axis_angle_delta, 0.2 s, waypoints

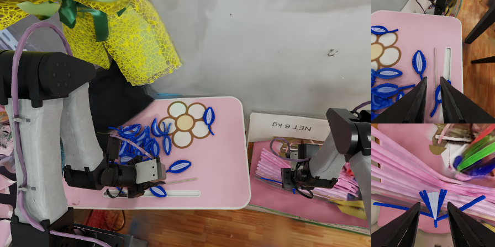R 326 -254 95, 21 1 -98, 16 -99 2, 49. L 196 172 339, 23 -65 -72, -95 -32 -1, 23. Camera 61 -2 1030, 41 17 -89, 19 -98 -10

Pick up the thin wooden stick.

right position: 1.2 0.4 0.6; rotation: 0.58 -0.72 0.39 2.5; gripper: 5.0
left position: -0.2 -0.4 0.0; rotation: -0.86 0.49 -0.11 1.2; gripper: 2.3
